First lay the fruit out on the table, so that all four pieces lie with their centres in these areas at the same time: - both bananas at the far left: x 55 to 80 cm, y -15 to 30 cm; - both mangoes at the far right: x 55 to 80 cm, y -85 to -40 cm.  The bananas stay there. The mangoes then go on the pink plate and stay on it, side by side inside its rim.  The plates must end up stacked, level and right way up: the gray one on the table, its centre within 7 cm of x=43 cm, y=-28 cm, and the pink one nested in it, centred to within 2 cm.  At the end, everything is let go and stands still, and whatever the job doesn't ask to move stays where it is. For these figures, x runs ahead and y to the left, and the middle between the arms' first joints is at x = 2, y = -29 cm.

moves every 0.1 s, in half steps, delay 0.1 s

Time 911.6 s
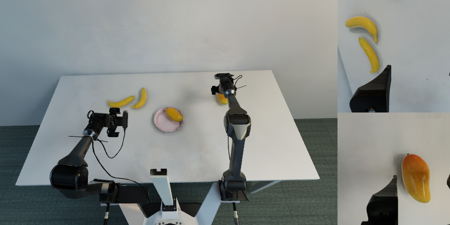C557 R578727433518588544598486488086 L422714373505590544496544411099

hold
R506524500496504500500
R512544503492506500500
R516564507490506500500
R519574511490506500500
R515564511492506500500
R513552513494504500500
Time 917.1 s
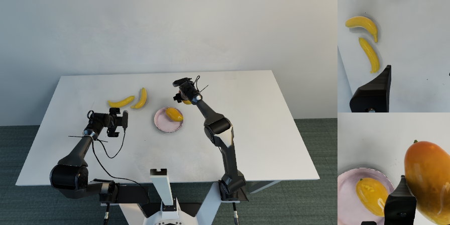C557 R516719416504591542596485523060 L422714373505590544496544411099

R427502448496486498490
R431504445496486496490
R433508441494486496490
R435512439494486496490
R437514437494486496490
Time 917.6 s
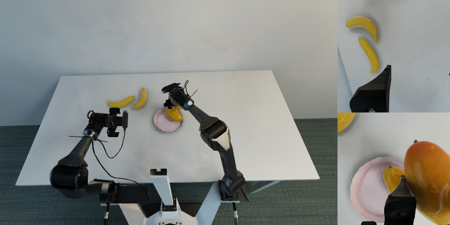C557 R501719406500591541593485533060 L422714373505590544496544411099

R439518437496484496490
R441522437496484496490
R443532441496486496490
R445540445498486496490
R456554456496490494490
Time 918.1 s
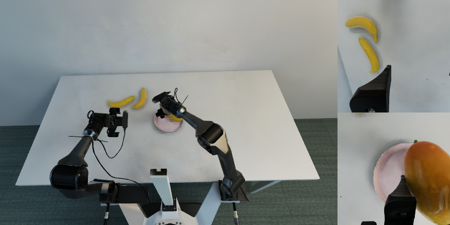C557 R490723394498592538589484543060 L422714373505590544496544411099

R466560468494492494490
R477554477494494494490
R489554487494496492490
R494550492494498492490
R494546494494498492490
